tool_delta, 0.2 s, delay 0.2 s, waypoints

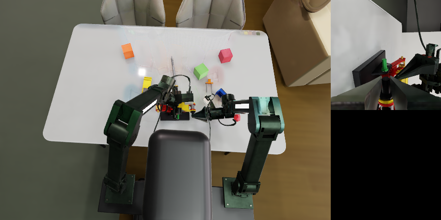R 138 876 282, -96 29 -1, -29 -96 5, 13. L 79 864 330, 60 80 1, 0 -1 100, 45. Camera 949, -1 94 34, 100 1 0

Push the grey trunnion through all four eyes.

R498499500501500500516 L500498500500500500455
